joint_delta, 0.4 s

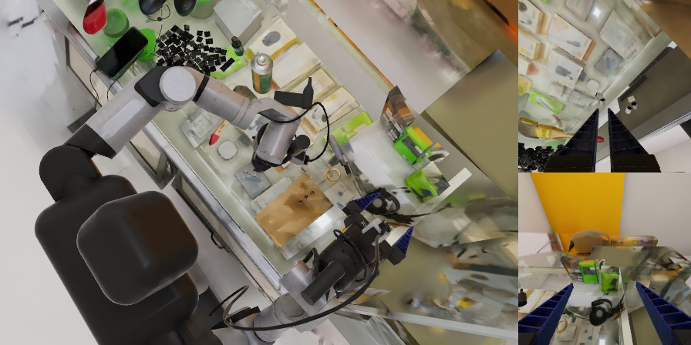R joints -25 -14 -10 -130 -16 71 -88, 538 -227 286, 96 13 -24, 13 -99 1, 103. L joints -90 35 -89 -73 93 80 79, 387 108 33, -10 11 -99, -75 -67 0, 17. Camera 213 -160 1379, 11 16 -98, 83 -56 0

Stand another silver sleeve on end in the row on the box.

R500500500500500500500501 L500467495559511522528499
